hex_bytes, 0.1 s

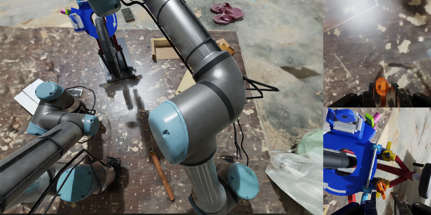R -254 317 640, -23 68 70, -40 -72 57, 28. L -395 739 226, 0 100 0, 99 0 -11, 33. Camera 780, 2 93 36, 100 -2 0

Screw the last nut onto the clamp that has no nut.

800800800800800800AEA800800800800800800A72
